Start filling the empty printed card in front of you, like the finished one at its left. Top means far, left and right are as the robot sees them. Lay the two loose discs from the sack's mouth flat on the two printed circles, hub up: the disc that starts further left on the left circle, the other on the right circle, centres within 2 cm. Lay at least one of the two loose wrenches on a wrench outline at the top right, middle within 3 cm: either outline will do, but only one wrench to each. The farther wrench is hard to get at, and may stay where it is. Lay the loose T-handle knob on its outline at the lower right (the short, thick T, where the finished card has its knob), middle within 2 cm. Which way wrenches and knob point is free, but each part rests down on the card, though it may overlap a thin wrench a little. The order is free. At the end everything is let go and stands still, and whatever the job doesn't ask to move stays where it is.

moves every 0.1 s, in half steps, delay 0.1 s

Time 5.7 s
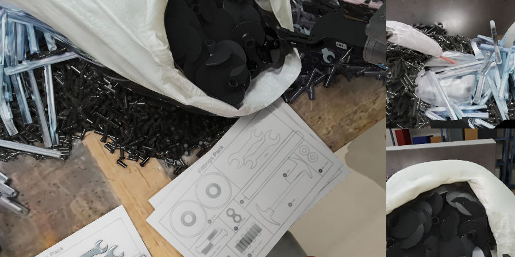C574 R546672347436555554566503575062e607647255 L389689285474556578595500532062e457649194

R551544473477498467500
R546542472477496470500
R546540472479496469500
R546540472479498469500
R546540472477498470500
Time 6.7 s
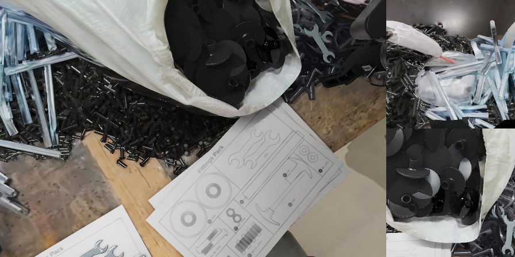C574 R566690335469591526566501576062e617636272 L389689285474556578595500532062e457649194

R516512492493498490500
R512510494494500491500
R514512491492500491500
R513510492493498492500
R512508494496498492500
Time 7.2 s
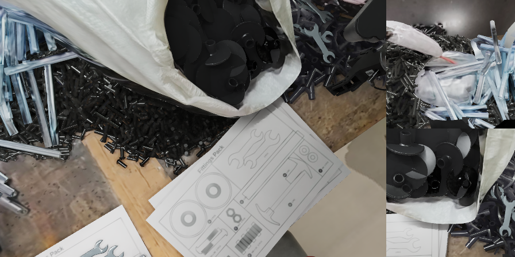C574 R571694332478596519565501576062e617634276 L389689285474556578595500532062e457649194

R509510494496500492500
R511510496493500492500
R509508494493500492500
R508504496496498495500
R504502498
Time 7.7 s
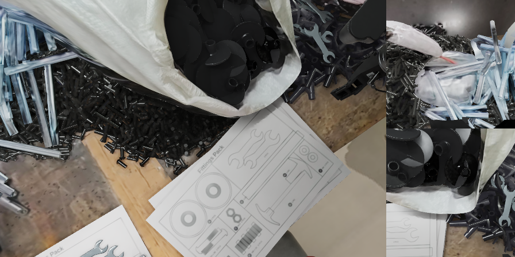C574 R574697330484598514565500576062e616633279 L389689285474556578595500532062e457649194

hold
hold
hold
R502514527501510496464
R502528554502522494464
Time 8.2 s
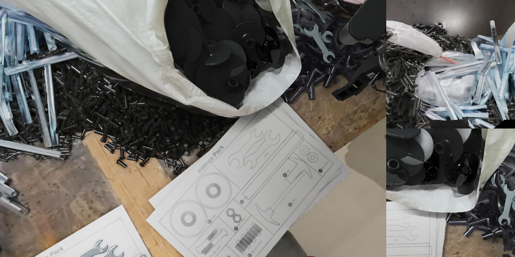C574 R575697331485598514566500575057e615633280 L389689285474556578595500532062e457649194

R493518545502516497475
R493520542502514497493
R498526552504518495500
R496524552504518495500
R493518542504514495500
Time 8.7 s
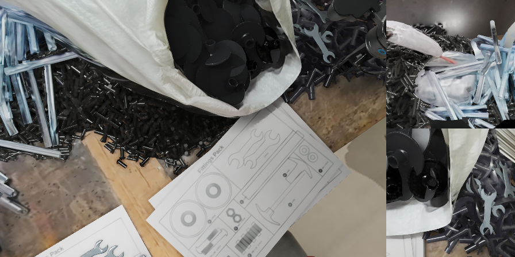C574 R576704343493598517578495563027e609634286 L389689285474556578595500532062e457649194

R495516534502510497500
R494514528501508498500
R496510522501508498500
R494506518501506498500
R496506515501506498500
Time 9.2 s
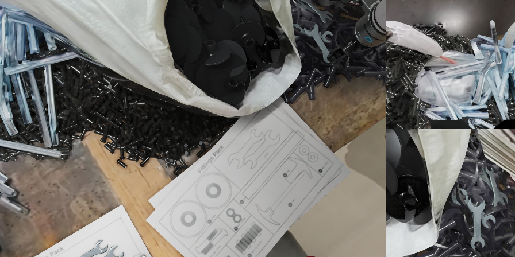C574 R576707351497598519583492555027e603634290 L389689285474556578595500532062e457649194

R496506515
R495508514501504498500
R496508515501504498500
R494504511
R496502505
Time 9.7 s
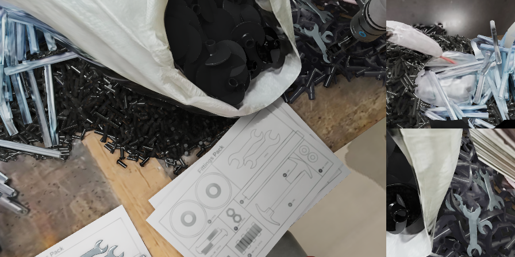C574 R576709354499598520585490552027e600633292 L389689285474556578595500532062e457649194

R496500502
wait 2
R485512524504500501500
R475522543510500500500
R476516532507500500500
R482518524504500501500
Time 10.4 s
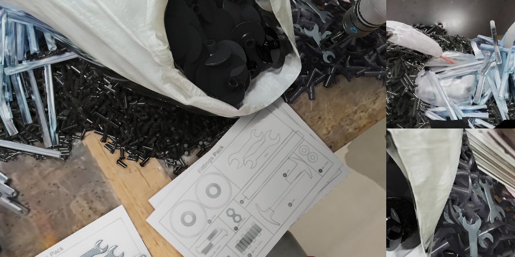C574 R573712359500597523585488551027e598634294 L389689285474556578595500532062e457649194

R486524525504500501500
R484522521
R489520514
R496518509
R496516505
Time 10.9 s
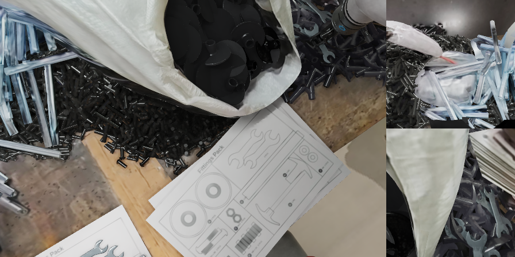C574 R570717364499597526585487551027e593634295 L389689285474556578595500532062e457649194

R496514505
R496514505
R498510503
R498508503
R498508503
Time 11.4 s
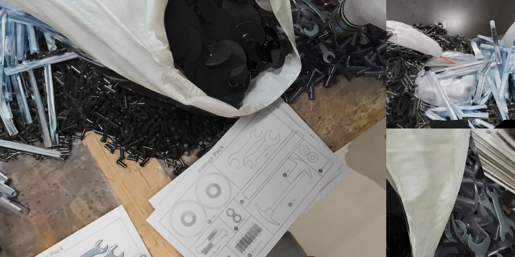C574 R570720365499597525585487551026e591634296 L389689285474556578595500532062e457649194

R499510504503500500474
R500510500502500501474
R504506498500502500485
R505502496500502500488
R505502496500502500488
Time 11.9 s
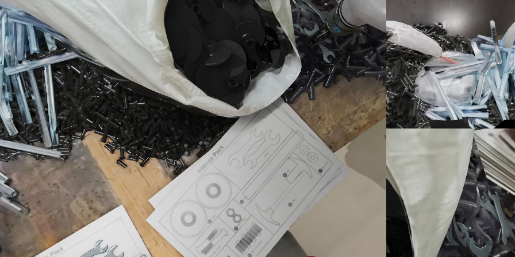C574 R569721366499596527585487551013e591634296 L389689285474556578595500532062e457649194

R505504496498500499488
R502504497
R502502497
R502502497
R502502497
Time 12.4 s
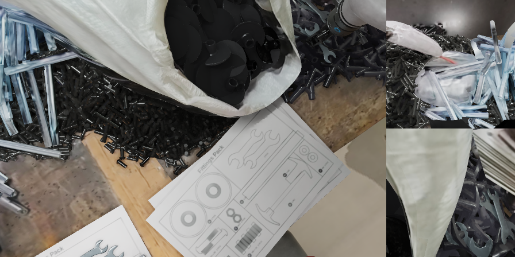C574 R570721366499596526585487551013e592634295 L389689285474556578595500532062e457649194

R502502497
R502502497
R502502497
R502502497
R502502497
R502502497
R508478486
R517454475
R528458463501490498490
R536476447500478497490
R533490450495482496490
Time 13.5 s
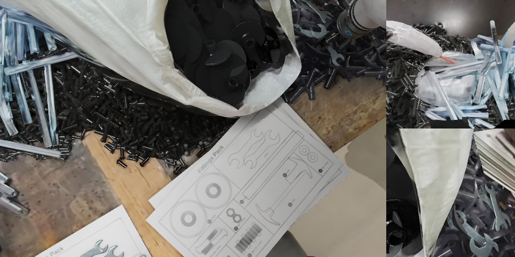C574 R572714359498597526581487557014e598635292 L389689285474556578595500532062e457649194

R528492451495480496490
R520492445498472496490
R522498444498478496490
R504500448497476498490
R488500446495468496490
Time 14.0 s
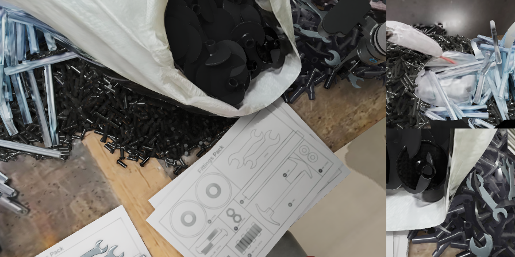C574 R578713343496598521565486575014e609637282 L389689285474556578595500532062e457649194

R467502445495464496490
R456504449496464495490
R466502472498478499490
R464502475498478499490
R450500467498470496490
